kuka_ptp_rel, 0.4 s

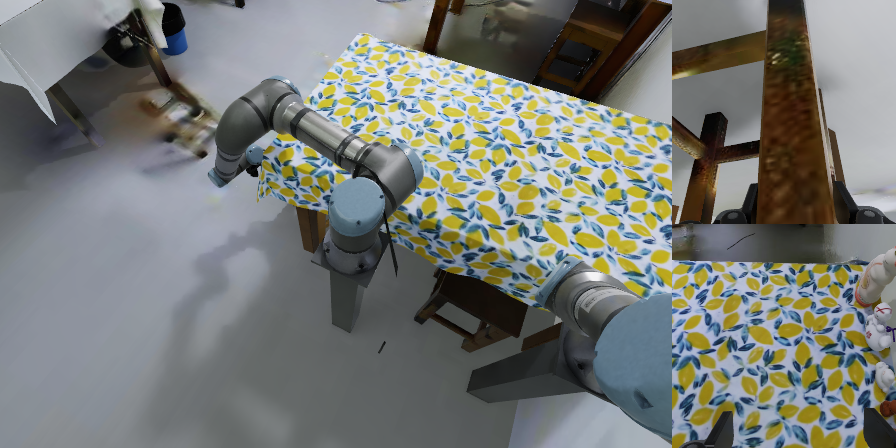R joints 77 -126 111 -103 -84 -14, 370 -226 1163, 50 -1 -87, 2 -100 3, 87. L joints -14 -183 -58 -55 52 -50, 442 820 301, 51 -49 -71, 71 71 2, 53. Camera -374 164 1557, 44 22 -87, 45 -89 0

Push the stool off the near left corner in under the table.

R: GRIP(87.5)
L: PTP_REL {A1 -0.83, A2 0.50, A3 -1.65, A4 1.24, A5 0.01, A6 -0.46}
L: GRIP(66.3)
